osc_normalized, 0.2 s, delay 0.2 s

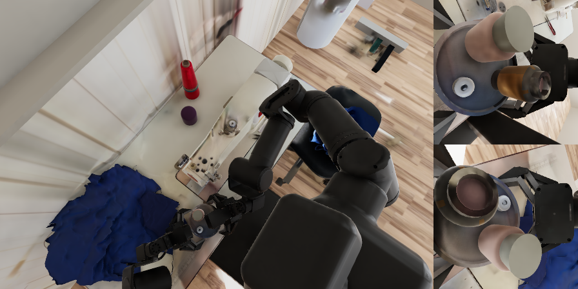R 188 50 46, 29 52 -80, 87 -49 0, 105. L 218 103 46, -33 -65 -68, -89 45 0, 106. Camera 202 12 951, 15 -21 -97, -80 -60 0

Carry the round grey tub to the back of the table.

[0.002, 0.004, -0.001, -0.008, 0.009, 0.004, -0.83, 0.000, -0.003, -0.001, 0.000, 0.000, 0.000, -0.82]
